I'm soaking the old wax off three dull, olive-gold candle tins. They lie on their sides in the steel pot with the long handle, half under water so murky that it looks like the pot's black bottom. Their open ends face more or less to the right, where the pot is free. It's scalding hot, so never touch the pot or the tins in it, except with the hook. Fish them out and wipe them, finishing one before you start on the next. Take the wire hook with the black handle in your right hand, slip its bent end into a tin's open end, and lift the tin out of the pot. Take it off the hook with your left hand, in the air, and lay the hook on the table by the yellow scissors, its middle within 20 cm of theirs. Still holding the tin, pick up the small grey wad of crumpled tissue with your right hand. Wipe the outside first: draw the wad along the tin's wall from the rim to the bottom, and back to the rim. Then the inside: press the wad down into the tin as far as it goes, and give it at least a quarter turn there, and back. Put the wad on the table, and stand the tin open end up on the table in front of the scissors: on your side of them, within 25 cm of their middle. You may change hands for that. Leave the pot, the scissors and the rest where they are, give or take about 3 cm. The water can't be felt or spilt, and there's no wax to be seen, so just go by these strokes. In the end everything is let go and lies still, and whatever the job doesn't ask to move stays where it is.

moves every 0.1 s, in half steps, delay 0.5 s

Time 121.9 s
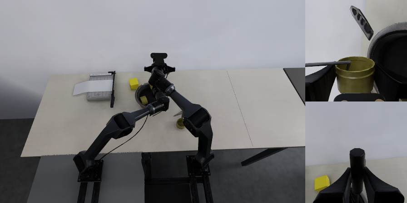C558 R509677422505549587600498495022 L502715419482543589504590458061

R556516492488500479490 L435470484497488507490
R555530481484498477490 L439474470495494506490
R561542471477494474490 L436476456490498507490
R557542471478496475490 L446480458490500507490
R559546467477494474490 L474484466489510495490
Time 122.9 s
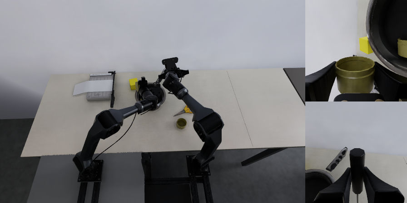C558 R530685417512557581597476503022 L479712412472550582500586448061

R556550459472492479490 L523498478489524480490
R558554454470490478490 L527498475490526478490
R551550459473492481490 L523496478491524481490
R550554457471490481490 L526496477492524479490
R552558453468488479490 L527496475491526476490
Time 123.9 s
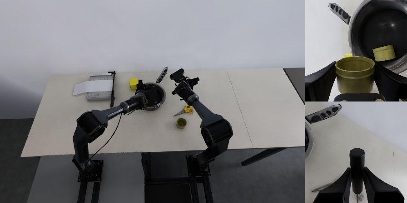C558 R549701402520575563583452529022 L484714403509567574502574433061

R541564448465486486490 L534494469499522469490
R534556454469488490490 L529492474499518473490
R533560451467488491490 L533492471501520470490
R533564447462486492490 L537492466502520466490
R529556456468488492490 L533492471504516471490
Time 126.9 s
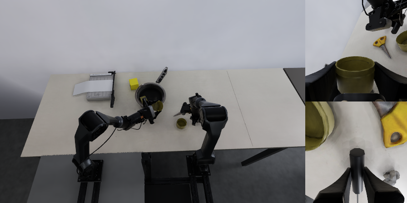C558 R572751370521597492539499592022 L508720380577524559528570435061

R504514482491504500490
R502512486493504501490
R500508489
R499504493
R499502497
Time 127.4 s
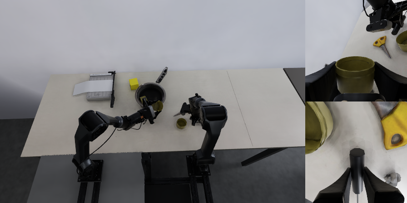C558 R572752370521598492539499592022 L508720380577524559528570435061

hold
hold
hold
hold
R500498500500500500526
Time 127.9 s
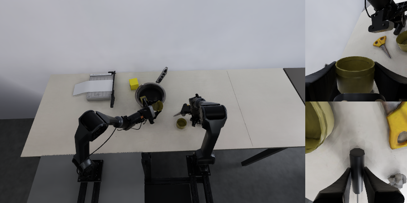C558 R572754368521597490540501592022 L508720380577524559528570435061

R500498500500500500526
R500498500500500500522
hold
hold
hold
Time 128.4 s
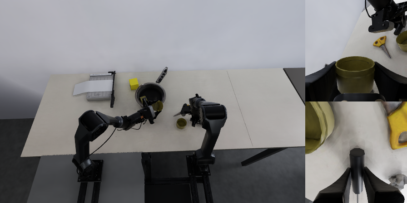C558 R572754368520597489541502591024 L508720380577524559528570435061

hold
R504458506513510506500
R508418510524520511500
R527416528525528513506
R542438543520534514506
R540464542513526510500
R545478547508526510507
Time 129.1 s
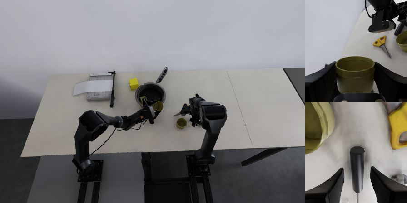C558 R572754368520597489541501591047 L508720380577524559528570435061

R547490547506524511507
R548496548504524511500
R536500536503518508500
R525512527501512507500
R518522519497508507500
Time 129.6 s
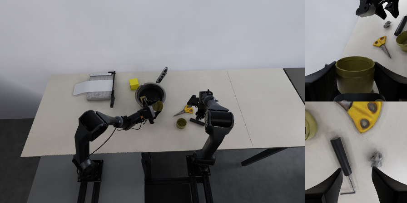C558 R578742374512599499558494581053 L508720380577524559528570435061

R515526516497506507500
R511524514498504505500
R509520513498504504500
R508516512
R508516512501502503500
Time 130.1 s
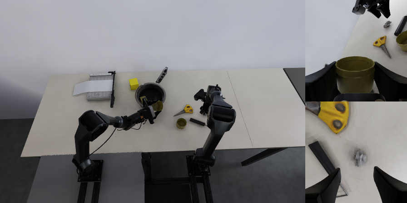C558 R587741382505600501571496570059 L508720380577524559528570435061

R509516513500504504500
R509516515
R506510511
R503504508
R501502507
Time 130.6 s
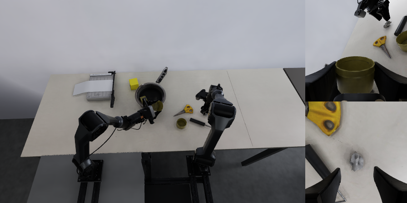C558 R589746384502600498574500567059 L508720380577524559528570435061

R503502508
R501502507
R501500507
R502500505
R500500504
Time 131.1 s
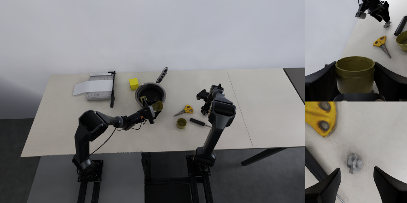C558 R590748385500600497575502566059 L508720380577524559528570435061

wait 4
R497510501500492500500
R496518500500484500500
R494524499500480500500
R493520497500486500500
R492518494500488500500
R490518493498486499500
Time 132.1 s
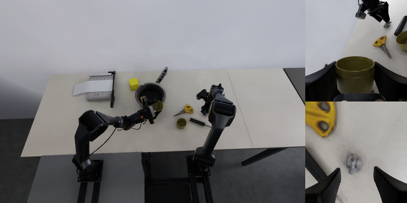C558 R590748385500600497575502566059 L508720380577524559528570435061

R489520495498484499500
R489522495497484501500
R490520493497486501500
R492514494499490502500
R492510494500494500500
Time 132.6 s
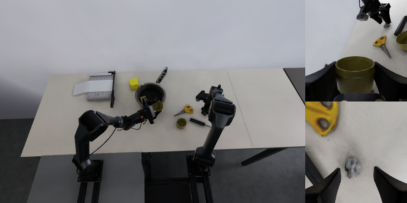C558 R590751385500600498568502573059 L508720380577524559528570435061

R494506495
R494504495
R494504495
R494504495
R495502496498498499460
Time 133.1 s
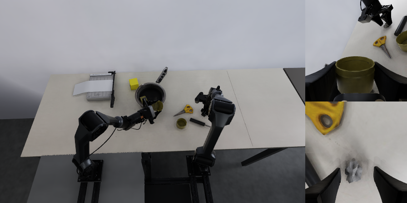C558 R589754385500600498562502578059 L508720380577524559528570435061

R499500497498498499460
R500500500500500500460
R500500500500500500474
R500500500500500500478
R501500498500500500478
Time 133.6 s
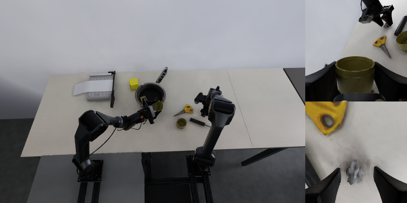C558 R589754385500600498562502579059 L508720380577524559528570435061

R501500498500500500478
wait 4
R499480502505514504490
R497460501509530509490
R493442501514542513490
R491432500515548516490
R479432493513550519490
R468434488512548521490
R455438484508548526490
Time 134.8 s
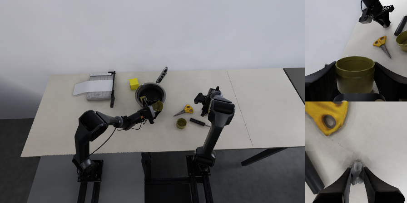C558 R588754385499600498562502579022 L508720380577524559528570435061

R446442484507546529490
R436446482503546532490
R429450481503544532490
R423450481500542535490
R421450482499540537490
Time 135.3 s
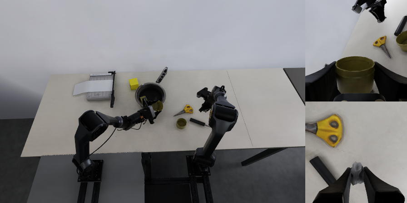C558 R584741385491599511583501556022 L508720380577524559528570435061

R419450481496538538490
R418450483496538538490
R416450482495536540490
R417448480493534541490
R417448480490532542490
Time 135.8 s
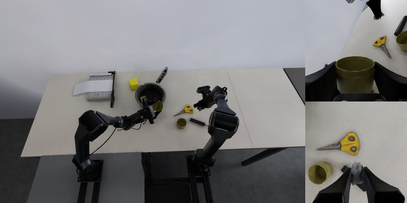C558 R572731382476595519594517529022 L508720380577524559528570435061

R417448480490532542490
R417448480487530543490
R417446480485528544490
R417446480482524545490
R415446479482522545490
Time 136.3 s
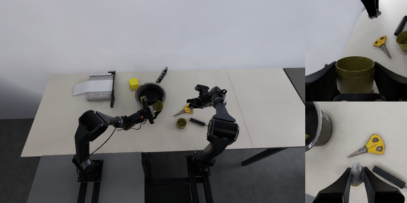C558 R556722379459588525591541505022 L508720380577524559528570435061

R415448479478520545490
R416452482476518544490
R440464486482510531490
R445478491479506528490
R447488491475504526490
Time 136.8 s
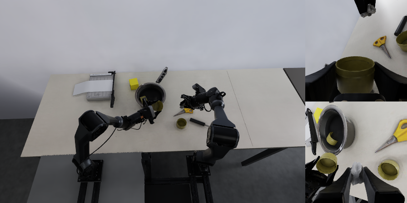C558 R540713376442577528576563483022 L508720380577524559528570435061

R454494495477504522490
R461502500479502517490
R467506505485502513490
R472508505489502510490
R475506506492502507490
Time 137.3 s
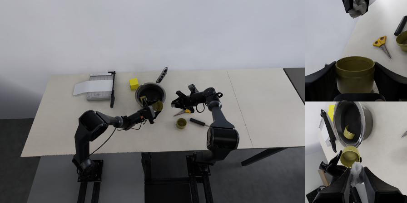C558 R527707373429566525558574467022 L508720380577524559528570435061

R479506508493502506490
R481508507493502506490
R483508508493502506490
R482508510493504506490
R488506508493504506490
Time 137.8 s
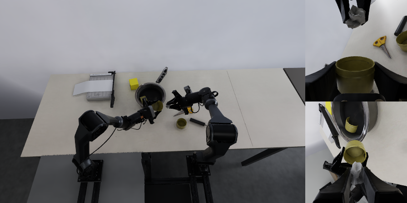C558 R520708373424562519551575458022 L508720380577524559528570435061

R492502507496502505490
R496500505
R497498503
R497498503
R497498503
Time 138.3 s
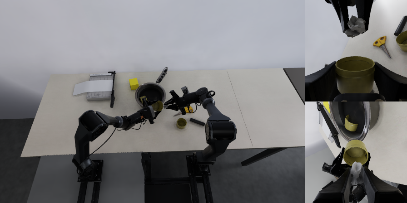C558 R517710373423561517549575455022 L508720380577524559528570435061

R497498503
R497496501
R499496502
hold
hold
R498498499500500500484
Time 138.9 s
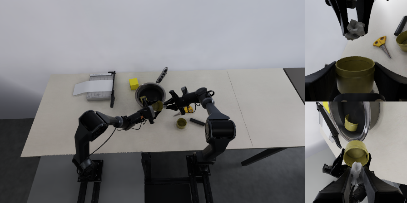C558 R517710374422560516548574454022 L508720380577524559528570435061

R499500497500500500484
R501500498500500500484
hold
hold
hold
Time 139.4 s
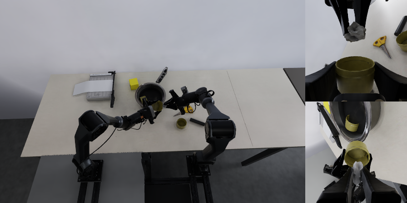C558 R516710374422560517548575453016 L508720380577524559528570435061

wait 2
R511510525
R523518550
R527520556
R513532563
R498542563
R492538551
R485528528
R478516505
R480510500
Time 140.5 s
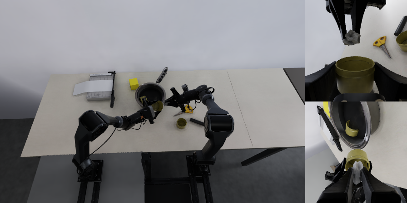C558 R518712379422560516547574453016 L508720380577524559528570435061

R486510498
R484514502 L505494498
R478520505 L507492499
R474524508 L508492497
R473526507 L509492495
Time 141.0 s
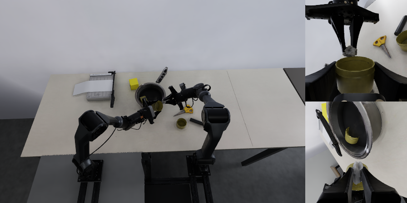C558 R516718386421560516547574453016 L508720380577524559528570434061

R473526507 L512486492503506497490
R476520505 L515480491506506496490
R476518505 L518478490507506494490
R473520506 L520476489507506494490
R473520506 L511482496506504496490
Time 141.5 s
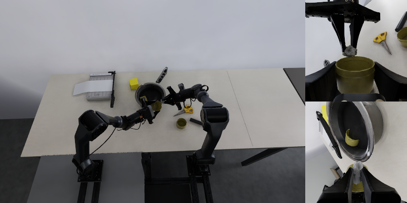C558 R514720388422560518547575453016 L506722381575527560529569434061

R479516504 L487504514
R488512503 L478516519496492505490
R497508507 L477524516492492507490
R500504509 L482524511492494507490
R502502510 L486522507493496506490
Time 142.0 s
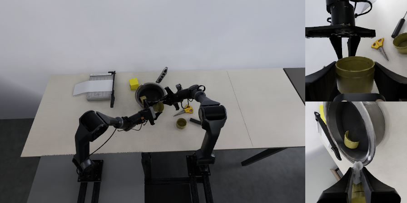C558 R512723389422560518547575453016 L509719378579523557527570434061

R502502510 L489518504494496504490
R503502508 L492516503497496503490
R503502508 L492514503497498503490
R504500506 L493512501
R505500504 L496512500
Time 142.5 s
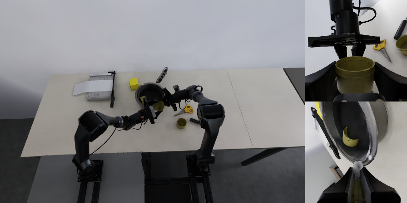C558 R508725388421560515547574452015 L510717379579521557528571435061

R503500503 L496512500
L496512500
L496510498
L496510498
L496510498
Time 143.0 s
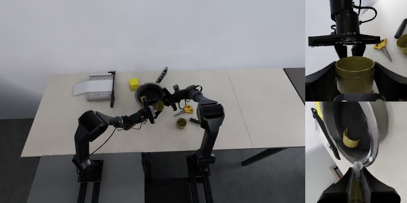C558 R508725389422560516548574453015 L509718380579522558528571435061

L498510499
L498508499
L498508499
L498506499
L498506499
L498504499
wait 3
R506500505
R510500511
R516500518
R521500521
R526490501508490493490 L512482499
R533482484518484484490 L518464499508502493490
R546478475526480477490 L515464500509502491490
R554474472530478472490 L514466502508502493490
R567494473527478468490 L513470499508502493490
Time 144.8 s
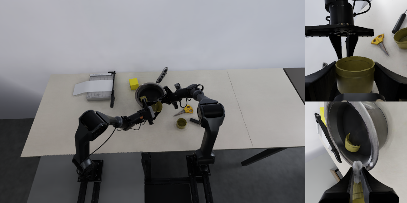C558 R511725393422560519547575454013 L507723380577527558526569433061

R575512475525476465490 L509478500504502495490
R581528477520474461490 L505488498
R582536480518474460490
R553528484511482472490
R555528485511482472490
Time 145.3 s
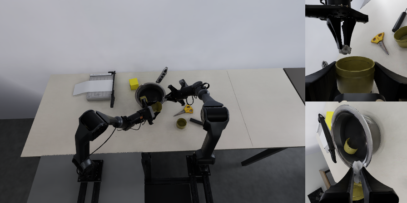C558 R521720393429566523560575471012 L507722380577526559527569433061

R563530487510478469490
R551526490507482475490
R557528491508480473490
R563530491507478470490
R550526492506482476490
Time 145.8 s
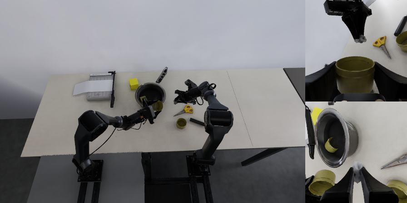C558 R536724390441578522578562491012 L508719380577524559528570434061

R556530492503478473490
R565534492505474469490
R552530493503480475490
R560532494501478474490
R564536494500474471490
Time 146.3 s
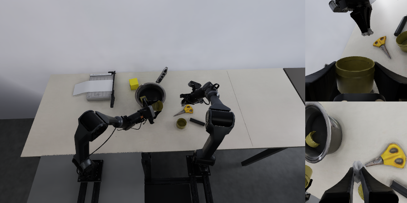C558 R548728389453586520588547505012 L508719380577524559528570434061

R551530494499478478490
R557532495498474475490
R565532497497472472490
R552528497497478477490
R559530496495474476490
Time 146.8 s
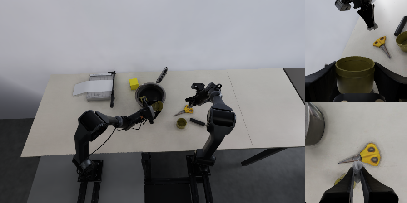C558 R560732387466592518593531520012 L508719380577524559528570434061

R565534497494470473490
R551528499496476479490
R556534497493472477490
R556536497492470479490
R545532498492476483490
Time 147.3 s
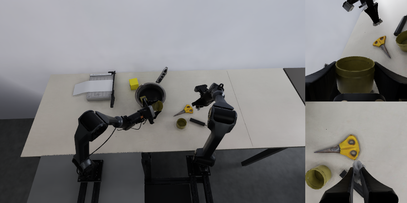C558 R573736386479597512592516535012 L508720380577524559528570434061

R535540496490474484490
R522544499489472486490
R516546498488472488490
R507542499491480491490
R499536502494486495490
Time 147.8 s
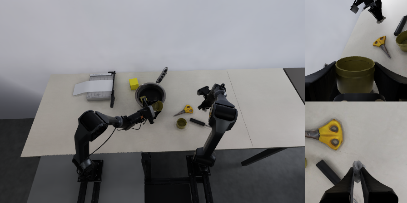C558 R585741386491599506586505551011 L508720380577524559528570434061

R494532504497490497490
R492530503497492497490
R490528502499494497490
R489526500496494498490
R488522497
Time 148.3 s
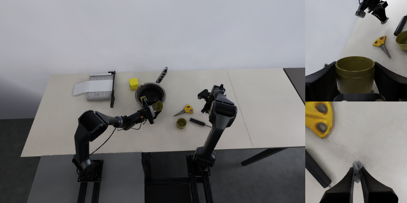C558 R590748385498600499578503562011 L508720380577524559528570434061

R489518495
R489514495498496499533
R488512497498496499533
R488512497498496499525
R489512495497496501506
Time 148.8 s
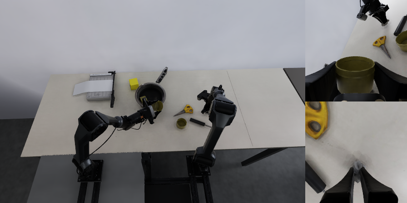C558 R591751386499600499577502564011 L508720380577524559528570434061

R491512496
R494508495
R496504498
hold
hold
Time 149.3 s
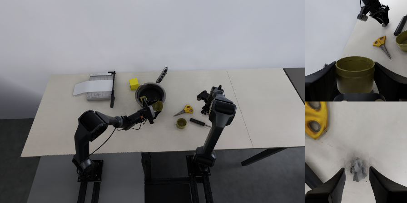C558 R591752386499600499576501565043 L508719380577524559528570434061

R500506500
R500510500
R500510500
R498506499
hold
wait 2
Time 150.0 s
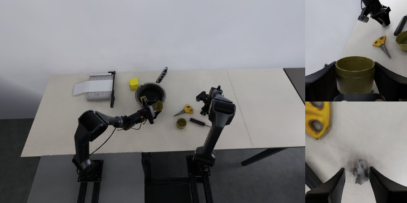C558 R590754385499600498575502566043 L508719380577524559528570434061

hold
R503500503
R506502505
R506500505
R504498506
R504496506501500498460
R504494506501500498460
R504494506501502498470
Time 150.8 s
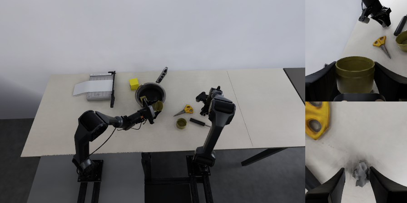C558 R590755385499600497575503566043 L508719380577524559528570434061

R504494506501502498478
R503496503500500500478
R502498501500500500478
hold
hold
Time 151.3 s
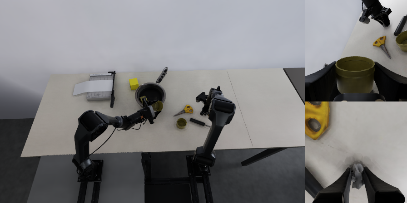C558 R590755385499600497575503566022 L508719380577524559528570434061

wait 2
R500478500505514504490
R498458499511530509490
R492438499516542514490
R486424498519546517490
R469426490515546520490
R456428485513546524490
R438436481509546528490
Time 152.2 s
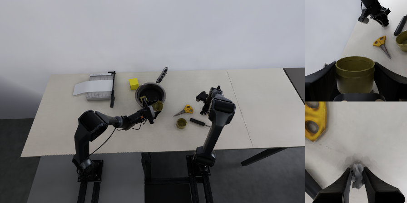C558 R590755386499600498575502566022 L508719380577524559528570434061

R428440479508544532490
R420446477507542534490
R416448477504538535490
R435464484502526525490
R435464484501526527490
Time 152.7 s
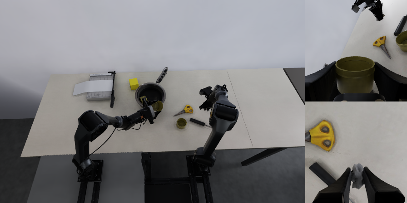C558 R586740386490599511592505540022 L508719380577524559528570434061

R429460481500528529490
R441466484500522524490
R435462484500522529490
R429460483499524532490
R439466484498520528490
